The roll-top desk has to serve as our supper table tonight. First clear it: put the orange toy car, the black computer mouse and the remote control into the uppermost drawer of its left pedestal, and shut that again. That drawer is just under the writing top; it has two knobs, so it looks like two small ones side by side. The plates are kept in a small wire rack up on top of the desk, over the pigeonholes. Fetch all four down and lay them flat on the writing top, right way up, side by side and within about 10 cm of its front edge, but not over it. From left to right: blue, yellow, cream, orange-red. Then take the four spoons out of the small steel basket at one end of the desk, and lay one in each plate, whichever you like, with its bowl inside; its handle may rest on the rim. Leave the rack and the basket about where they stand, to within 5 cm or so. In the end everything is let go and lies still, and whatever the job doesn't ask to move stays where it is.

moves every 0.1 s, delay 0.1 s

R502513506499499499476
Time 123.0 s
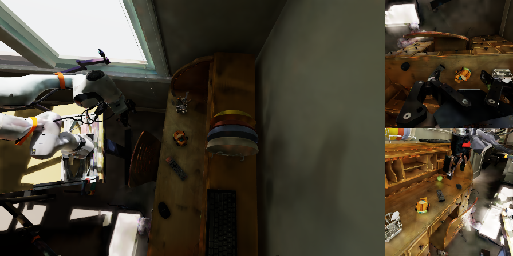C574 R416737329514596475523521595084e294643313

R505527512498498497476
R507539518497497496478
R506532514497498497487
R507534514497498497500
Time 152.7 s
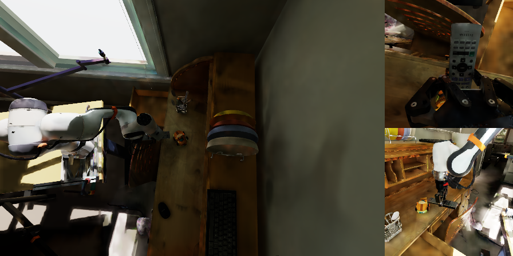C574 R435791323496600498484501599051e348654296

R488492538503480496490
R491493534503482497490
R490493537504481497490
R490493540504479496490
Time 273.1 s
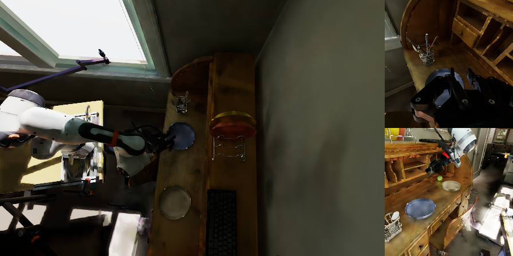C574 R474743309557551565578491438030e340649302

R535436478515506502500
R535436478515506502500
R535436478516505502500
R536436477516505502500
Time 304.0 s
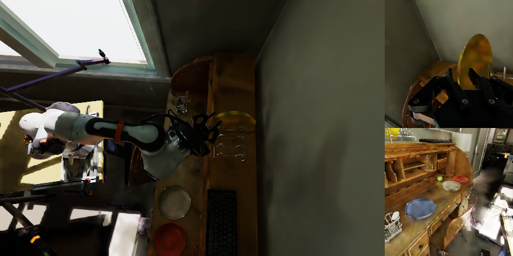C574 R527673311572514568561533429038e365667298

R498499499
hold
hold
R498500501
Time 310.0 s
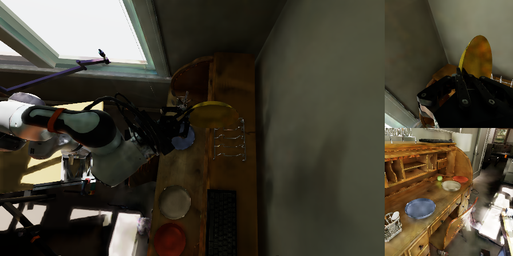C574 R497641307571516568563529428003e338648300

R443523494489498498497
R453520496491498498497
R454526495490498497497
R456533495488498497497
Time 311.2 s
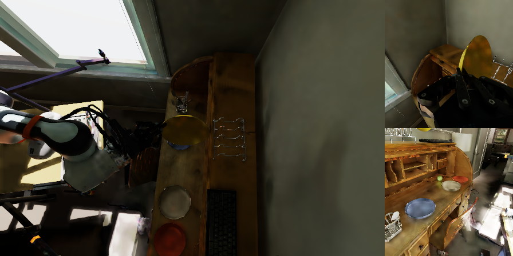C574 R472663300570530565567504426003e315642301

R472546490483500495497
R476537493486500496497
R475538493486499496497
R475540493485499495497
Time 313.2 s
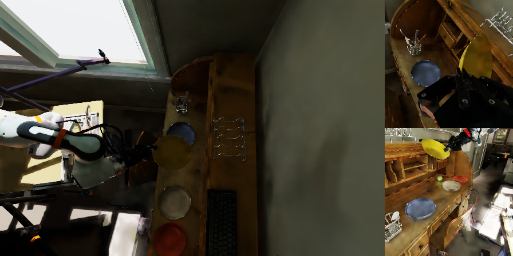C574 R454717287570553547571458443003e307642302

R492548490484496497497
R493540492487497498497
R494541491487497498497
R495543491486496498497
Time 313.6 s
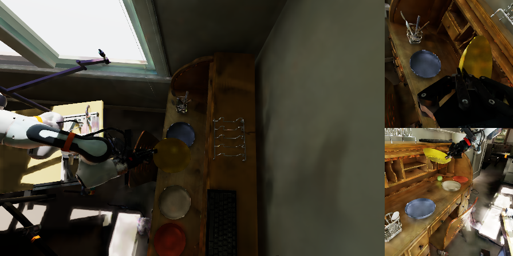C574 R453729284569557544572451450003e311642302

R495548489484495497497
R495540492486496498497
R496542491486496499497
R496543491485496499497
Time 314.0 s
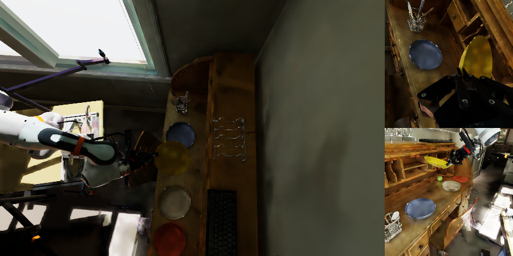C574 R452740281569560540572445458003e317643301

R497548490484495498497
R497540493486496499497
R497542493486495499497
R497544492485495499497
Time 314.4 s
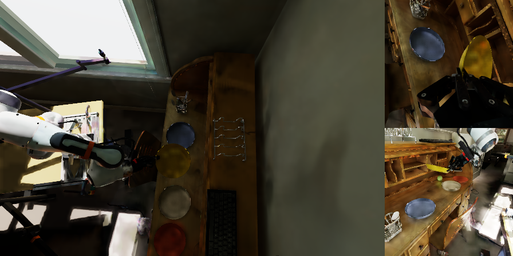C574 R452752278568563536573441466003e324644300

R498548490483495499497
R499539492486496500497
R500540492486495500497
R501542491485495500497
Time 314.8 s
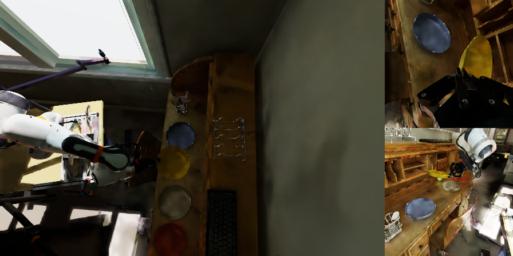C574 R451763276568566532574437475003e331646299

R501547489483495499497
R501539491486496500497
R501542492487496501497
R501544492488496501497
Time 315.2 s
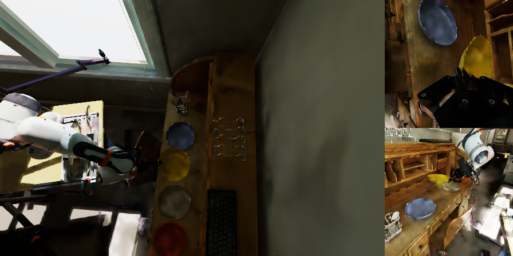C574 R451774273568568527573434483003e339649298

R501549492488496500497
R500540494489496501497
R500543495491496501497
R501544497492497501497
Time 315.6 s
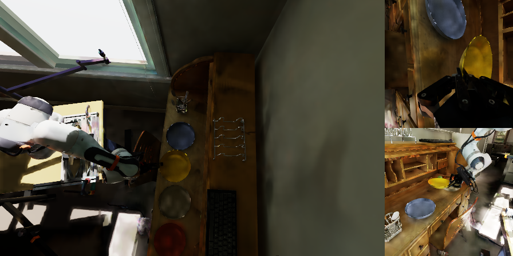C574 R451786272567570524574433489003e348654297

R501546498493497501497
R501539500494497501497
R501536500496497500497
R501531501496497500497
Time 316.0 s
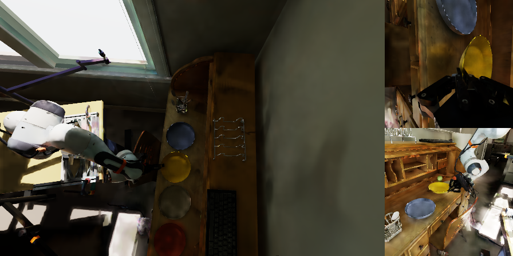C574 R452797271567571522574433490003e355659296

R500527500496497500497
R499524500496497500497
R499520499496497500497
R499517499497498500497
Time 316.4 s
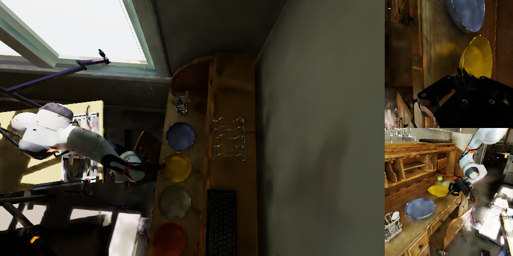C574 R452804271567571522574434491003e360663295

R498515499497498500497
R498513499497498499497
R497513499496497499497
R497513499496497500497
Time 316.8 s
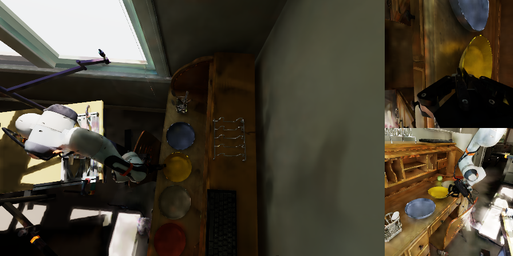C574 R453808271567571522574433491003e363665295

R497510499497498500497
R497507499497498500497
R497504499497498500497
R496502499497498500497
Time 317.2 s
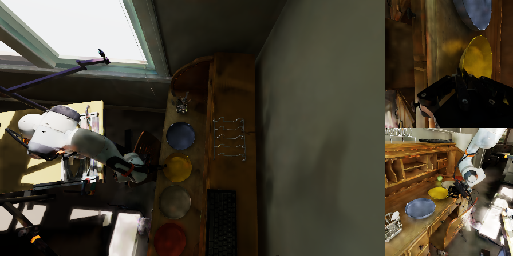C574 R453810271566571522574434491003e364666295

R496502499497498500497
R495502499497498500497
R495502500497498500497
R496502500
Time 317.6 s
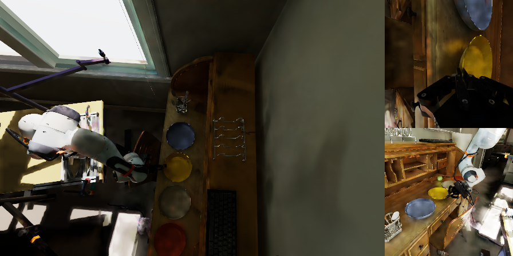C574 R453810271567571522574433493003e364666294

R496501500
R496500500
R497500500
R497499500
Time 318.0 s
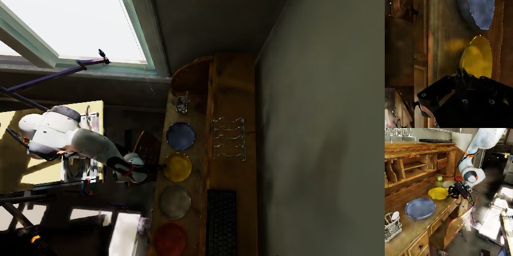C574 R452810271566572522574433495003e364667294

R498499500
R499498500
R499498501
R500498501
R500498501
R500498501
R500498501
R500498501
R500498501
R500499502
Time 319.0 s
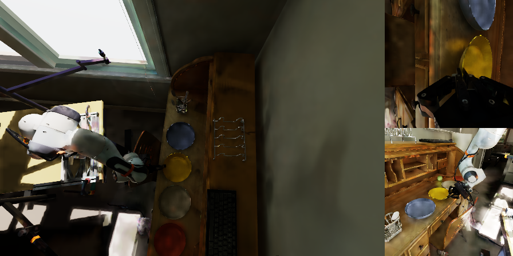C574 R452810271566572521574433495003e364666294

hold
hold
hold
hold
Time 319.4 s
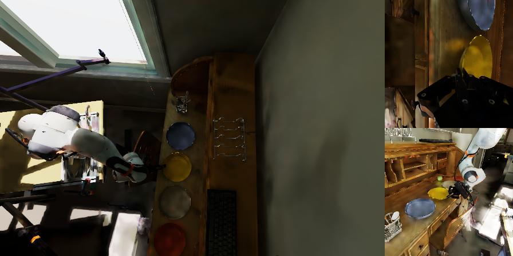C574 R452810271566572522574433495003e364666295

hold
R500500499500500500519
R500500499500500500519
R500500499500500500518
R500500499500500500509
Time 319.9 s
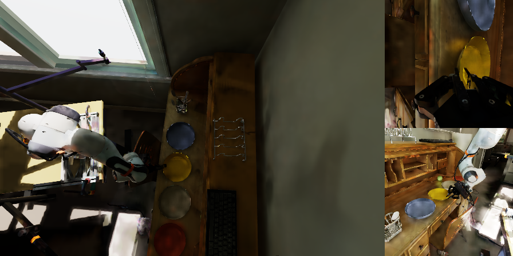C574 R452810271566572522574433495022e364666294

R487483495
R475466492
R469451500498496502500
R467441511496493504500
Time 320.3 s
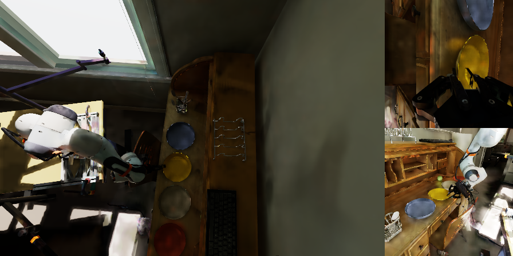C574 R448805269566572521575433496023e359662295

R478449529494489506500
R489461543493487508500
R497477546493488508500
R501487549493487509500
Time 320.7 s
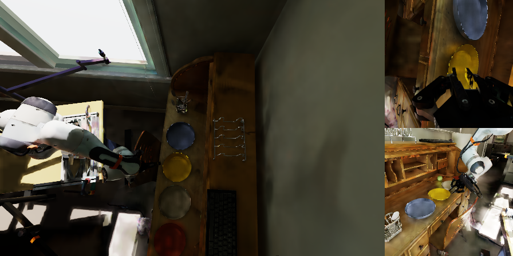C574 R444791277560577522577437510023e348653299

R503492547492486510500
R503494540493488509500
R505493541492488509500
R506491542491488509500
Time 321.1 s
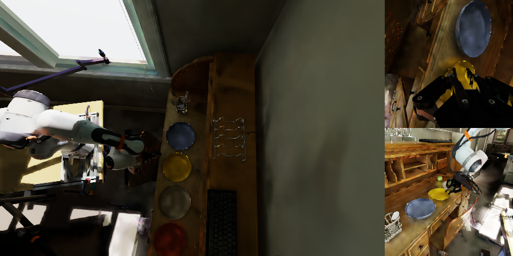C574 R446788290550584522580445526023e345651304

R505492539492489509500
R505491542492488509500
R504491544492488510500
R503492540493489509500
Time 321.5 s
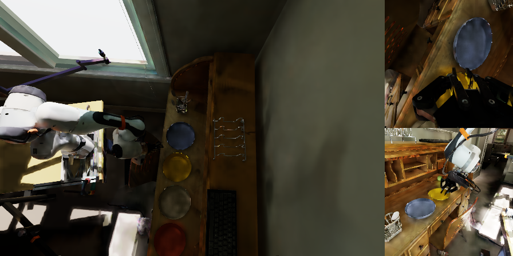C574 R449784303540589521579455543023e343650308

R502492541493489509500
R502493541493488510500
R500495538494488510500
R502494539495488511500
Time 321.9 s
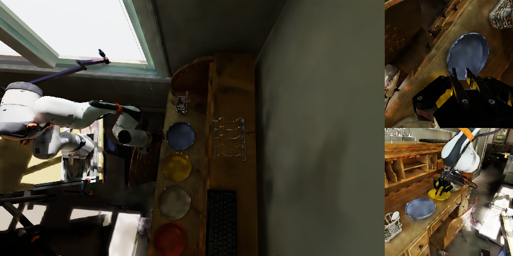C574 R450781315531593517575464556023e341650311

R504492540495487512500
R506493536495488512500
R507492538494487512500
R508493539494486513500
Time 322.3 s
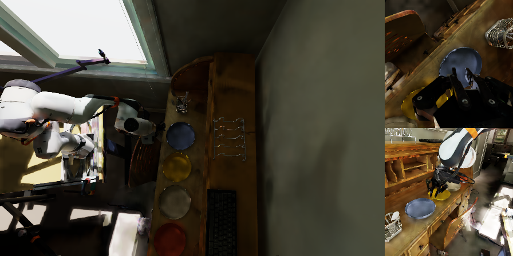C574 R451776328522596517568473568023e340649313

R508496535494488512500
R511498536493487513500
R512500536493486513500
R512502533493487513500
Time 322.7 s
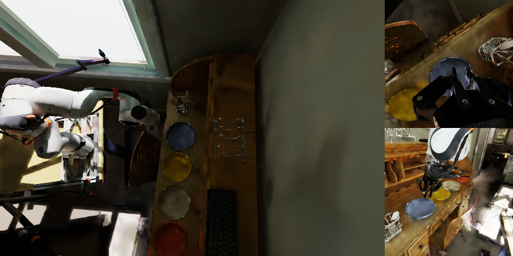C574 R453772340511598516558481579023e342651315

R513501536493487513500
R513501538493486513500
R513501535493487512500
R514501536493485513500
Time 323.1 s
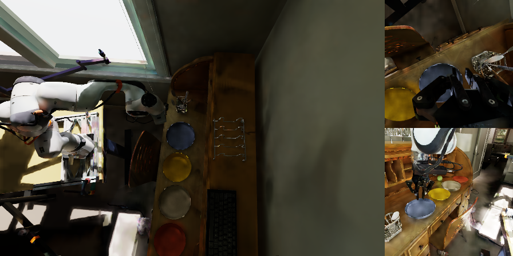C574 R454768353500599514548488587023e347654320

R514500537493484513500
R514501533494485512500
R515501535493484512500
R514502534493484512500
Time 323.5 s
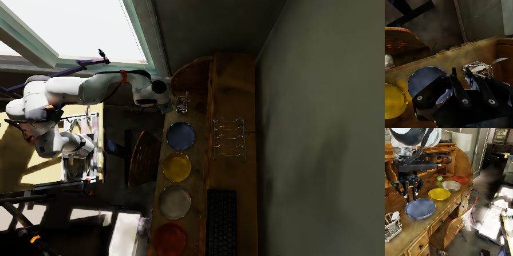C574 R456765364489599511536494593023e354660324

R514502532493485512500
R513505522494489509500e535538516
R513506517494490508500
R511507513494491508500
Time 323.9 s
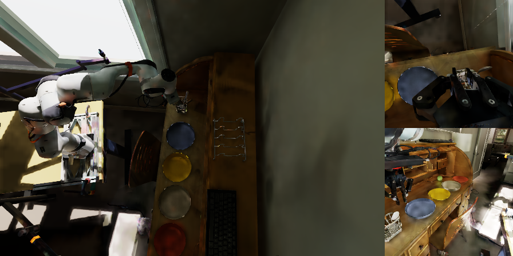C574 R458762374480598507525498597023e361667329

R510506511494492507500
R509506509495493506500
R508507507495494506500
R507507505495495506500
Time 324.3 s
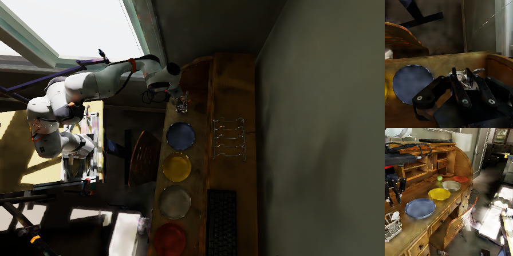C574 R460761379476597504518500598023e365672331

R506508504495495505500
R506508504495495505500
R505508504494495505500
R504509502494496504500
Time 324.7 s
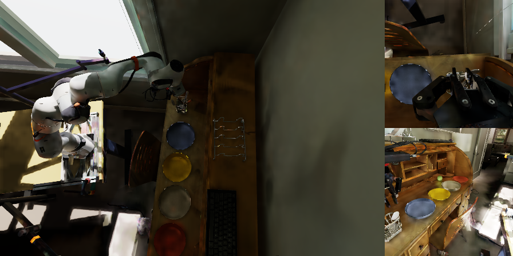C574 R460760382473596503514501599023e368677332

R504510500495497503500
R503511497495498502500
R501510495495498502500
R500509495495499502500
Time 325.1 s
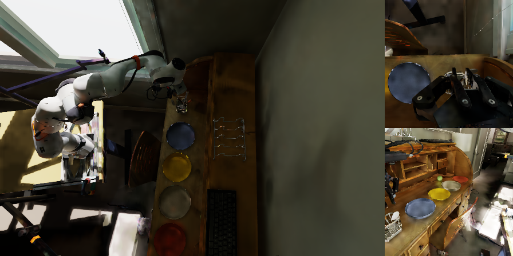C574 R462760383472596502513501599023e370680333

R499509495495499503500
R500508497496499502500
R502506499497500501500
R502502501
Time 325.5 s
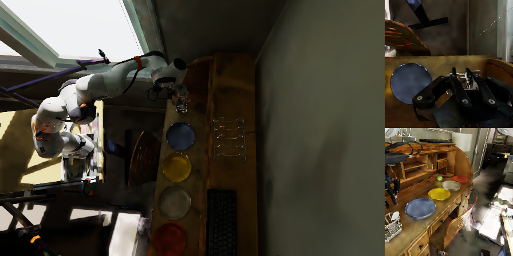C574 R461763381470595499511505599023e371682334

hold
R500497500
R499497500
R499498499
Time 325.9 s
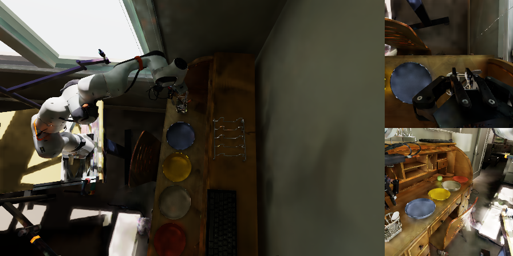C574 R462763382470595498511506599023e372684335

R499499499
R498500498
R498500499
R498500499
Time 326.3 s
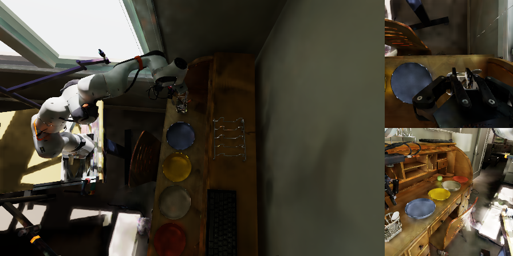C574 R462763382470595498512506599023e372684335

R498500499
R498500499
R498500499
R498500499
R498500499
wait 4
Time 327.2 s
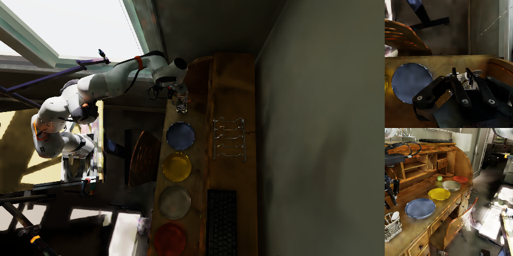C574 R461763381470595498512506599023e372684335

hold
hold
R502501501
R502501501
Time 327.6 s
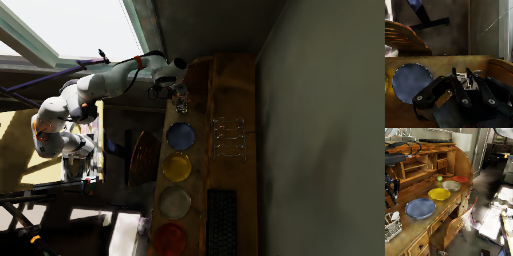C574 R461763381470595497512506599023e372683335

R504515498501499499528
R507528494502499499528
R507536492503499499526
R507537492503498500517
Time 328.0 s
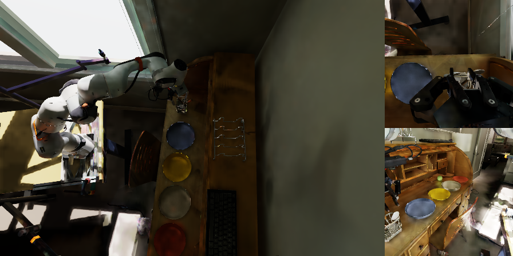C574 R462768380471596498512506599042e372683334

R507534495503498500509
R507529498
R507524501
R507520502
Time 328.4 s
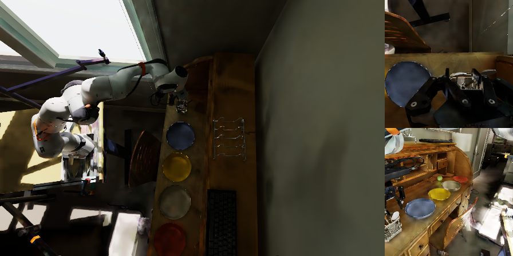C574 R463776378471596498512506599051e373685334

R507517502
R507515501
R507514501
R507514501
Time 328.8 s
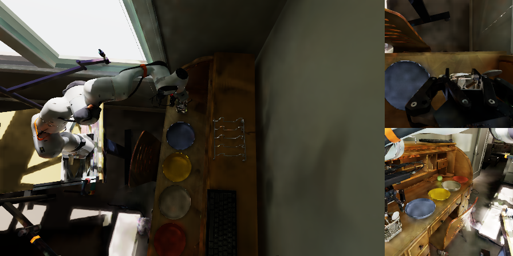C574 R463780378471596498512506599051e374686334

R507514502
R507512502
R506509502
R506507502
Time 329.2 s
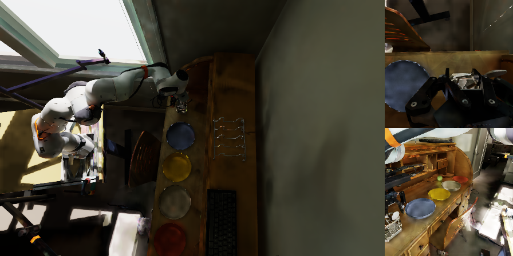C574 R464782378471596498512506599051e374687334

R506505503
R506504503
R506504503
R506504503
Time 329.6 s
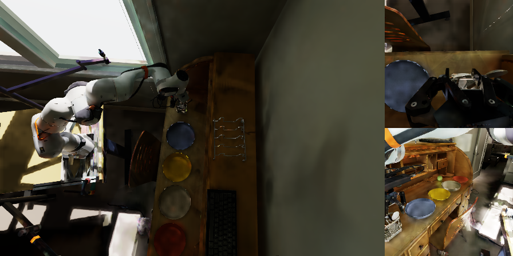C574 R464783378471596498511505599051e375688334

R505503503
R504502503
R502500503
R500499502
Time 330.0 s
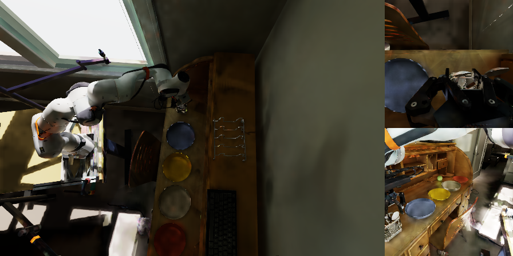C574 R466784378471596500511503599051e375689334

R499498501
R498498500
R497499499
R497499498
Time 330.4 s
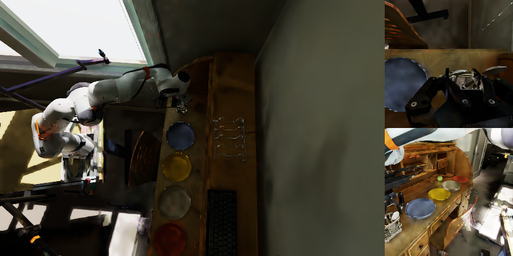C574 R466784379472596500511503599051e376690334

R497499498
R497499498
R498499499
R498499499
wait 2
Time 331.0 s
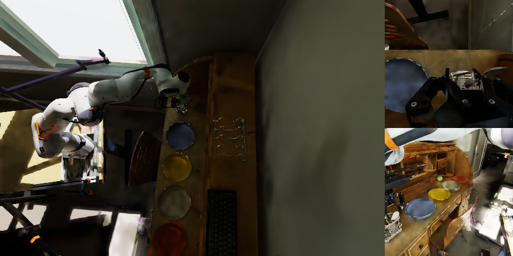C574 R465784379471596500511503599051e376690334

hold
R500500499499500500460
R501500499499500500460
R501500499499500500460
R502500500499500500461
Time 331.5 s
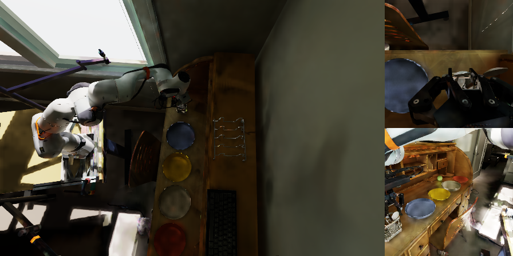C574 R465784379471596500511503599038e376690334

R500494500499500500462
R498488500499500500462
R494478500499500499462
R490468501
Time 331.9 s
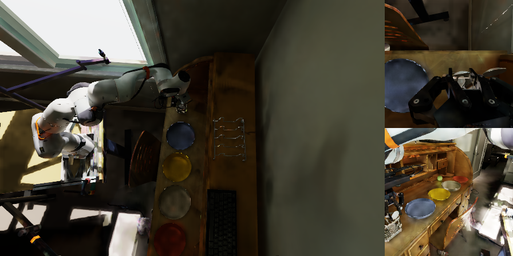C574 R465782379470595500510503599038e375688334

R484453501
R477443500
R471433499
R467428499
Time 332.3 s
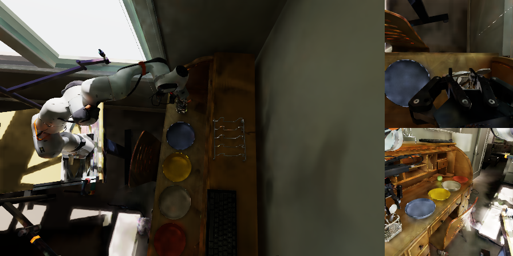C574 R462767380471596501509502600038e372682333

R473448498
R480471497
R487493496
R492505495
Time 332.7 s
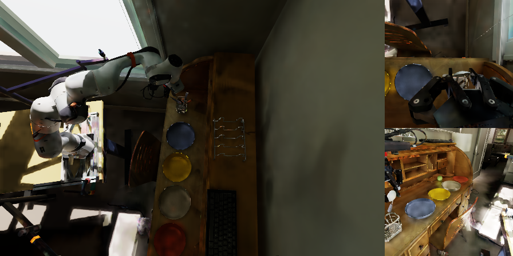C574 R457752380471596501509502600038e367674332

R494507496
R496505497
R498502498
hold
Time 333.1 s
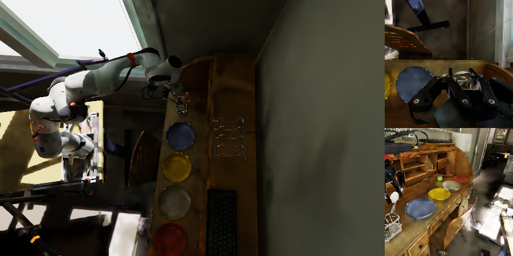C574 R455755379470595499510504599038e366673332

R501498500
R501498500
hold
hold
